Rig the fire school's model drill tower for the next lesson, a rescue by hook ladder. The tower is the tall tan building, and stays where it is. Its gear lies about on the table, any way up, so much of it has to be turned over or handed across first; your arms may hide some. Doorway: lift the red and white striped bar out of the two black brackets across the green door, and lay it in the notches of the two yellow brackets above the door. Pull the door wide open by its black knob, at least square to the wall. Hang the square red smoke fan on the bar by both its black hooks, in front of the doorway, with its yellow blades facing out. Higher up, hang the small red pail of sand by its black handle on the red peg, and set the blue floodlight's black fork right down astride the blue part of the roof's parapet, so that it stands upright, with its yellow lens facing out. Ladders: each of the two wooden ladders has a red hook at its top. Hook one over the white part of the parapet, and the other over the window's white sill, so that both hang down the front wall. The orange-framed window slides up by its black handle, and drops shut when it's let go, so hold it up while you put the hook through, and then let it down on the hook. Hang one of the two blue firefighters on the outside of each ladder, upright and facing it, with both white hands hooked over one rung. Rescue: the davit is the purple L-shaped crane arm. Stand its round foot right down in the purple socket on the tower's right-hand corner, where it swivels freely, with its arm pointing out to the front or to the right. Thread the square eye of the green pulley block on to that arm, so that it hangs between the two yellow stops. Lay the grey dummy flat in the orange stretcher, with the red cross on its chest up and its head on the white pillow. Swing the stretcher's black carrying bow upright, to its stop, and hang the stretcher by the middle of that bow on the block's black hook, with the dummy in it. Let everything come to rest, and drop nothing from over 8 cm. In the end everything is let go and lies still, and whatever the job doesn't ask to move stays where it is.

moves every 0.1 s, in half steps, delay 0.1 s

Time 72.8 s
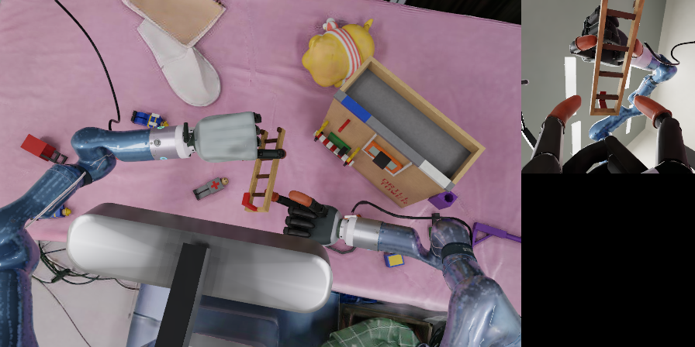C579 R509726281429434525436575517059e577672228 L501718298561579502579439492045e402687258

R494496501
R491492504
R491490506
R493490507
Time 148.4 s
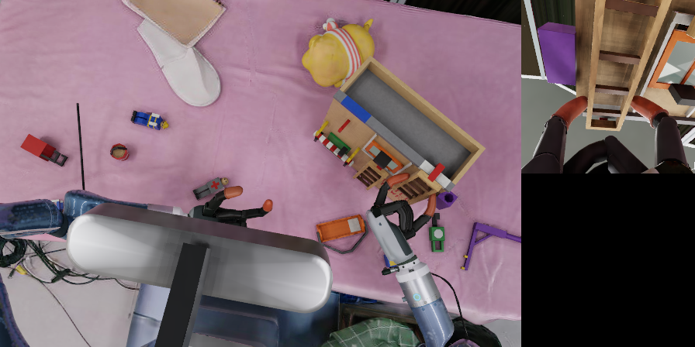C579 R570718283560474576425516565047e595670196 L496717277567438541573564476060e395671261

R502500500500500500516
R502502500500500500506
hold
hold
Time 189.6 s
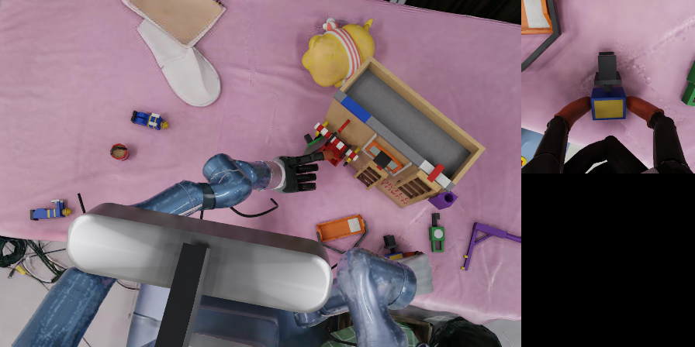C579 R574777251500599512598498520036e543682243 L535759306595495530500599514050e444686258

hold
R498482500 L500500500500500500520
R498462498 L500500500500500500520
R497438507496492503490 L480502493500500500516
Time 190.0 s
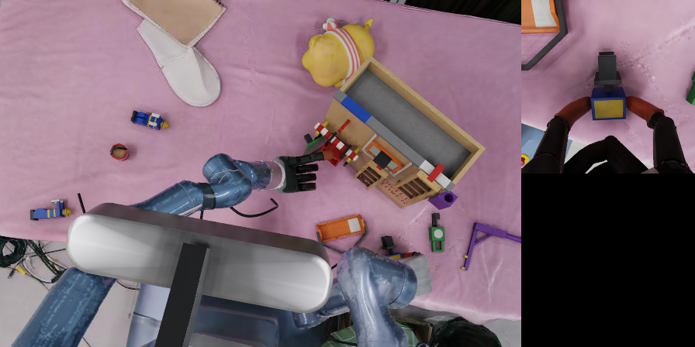C579 R573776251498599511598499521036e544680243 L535759306595495530500599514054e443686259

R490428510491484506490 L463502488500500500506
R496450511495490505490 L467504498
R494450513497490505490 L474500501
R486438515493484505490 L473498495500500502500
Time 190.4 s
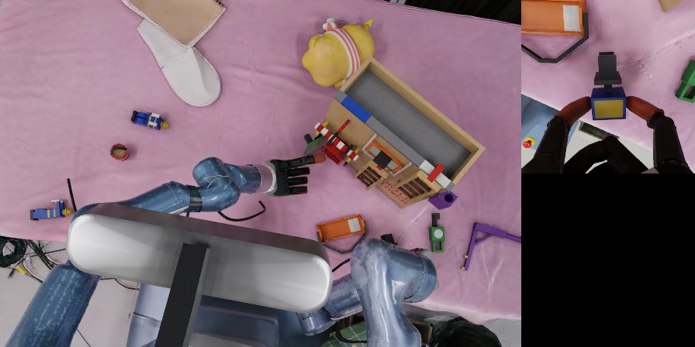C579 R571765252493600506596505528036e546668246 L530759304595495530501599514059e436686260

R484426521493482505490 L466500494e466484514
R491450516496490503490 L477502498503500504500e480484512
R493450516498490502490 L478498500505502505500
R484438515495484505490 L473492497505504507500
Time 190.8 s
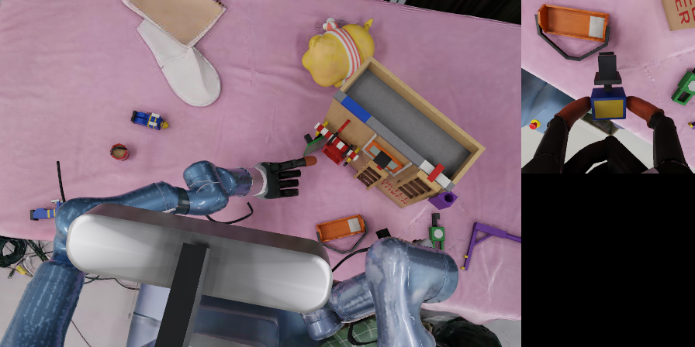C579 R567755254489599499592510538036e548654246 L526759303595497530499599515059e431684263

R484426523495482505490 L465492500506504509500
R493448518498490502490 L476496500505504505500
R491448520500490502490 L468494502507504507500
R485440517496484503490 L453488501508504513500
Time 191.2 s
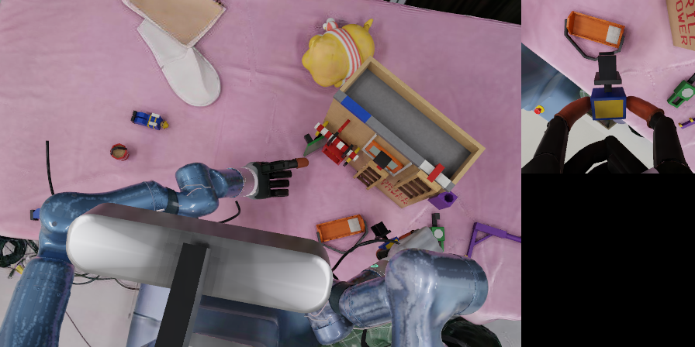C579 R563744257486599493587515548036e550640243 L520758302596500526495598518059e426681264

R483426528499482504490 L443486502511506516500
R493448518500490502490 L462492503508504511500
R492448522502490502490 L456490504508506511500
R485442519496482501490 L439484501511508516500
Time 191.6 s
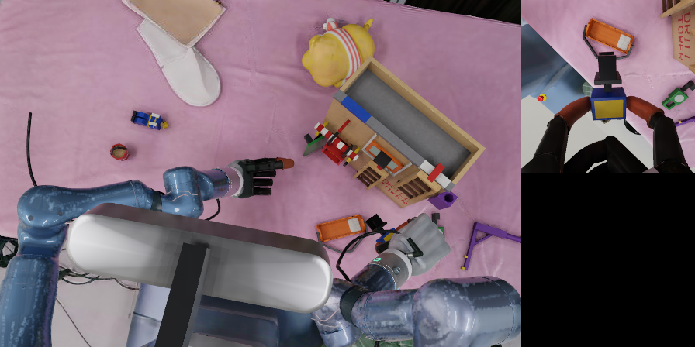C579 R560733260485598489580519557036e553627236 L512755302597506523488596525060e420676266

R481428532500480502490 L424482506514508520500
R492450522502490502490 L452490505510506512500
R492452522502490502490 L450490507510504512496
R488444521498482500490 L437486501513508516500
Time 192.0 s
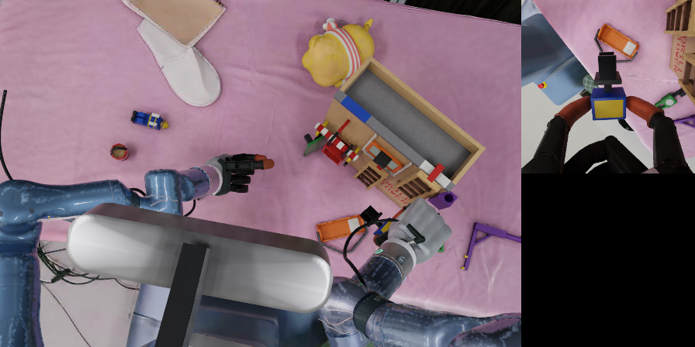C579 R556723264486598484571521567036e556617227 L501752302597514518480592533060e413670267

R484430534502480502490 L422484508516508519500
R494454523504490501490 L450490507508504513500
R494456523504490501490 L452492507508506513500
R490448524500482498490 L440490503513508518500
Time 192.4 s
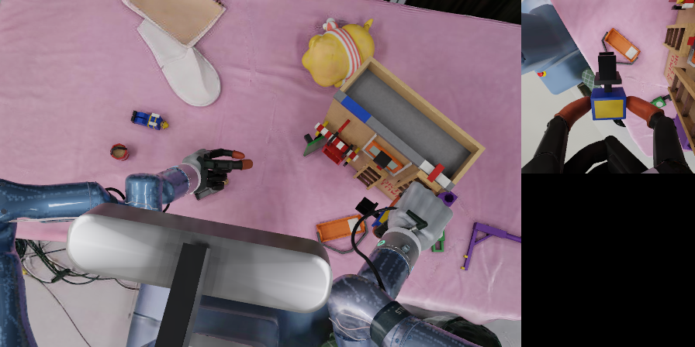C579 R553713267488597480562523575036e558610218 L489750302596523514473587542060e407664267

R486434535504480499490 L422488508516508521500
R486436535506480497490 L424488506516510521500
R488438535506480497490 L422490508516508521500
R488442533504478497490 L426492508514508520500
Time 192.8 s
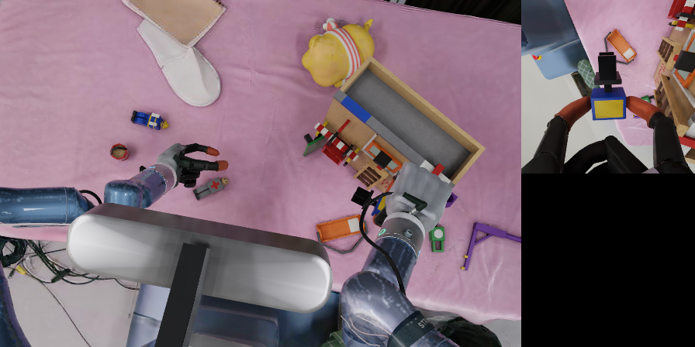C579 R550702273495597478548521585036e561607209 L475747302593535510465577553060e401658266

R488442535506478497490 L427494510514510520494
R488442537507478495490 L424496508516510521494e465488484
R494450532505482495490 L432498506515508517500e468494483
R492450534507478493490 L434498508515508517500
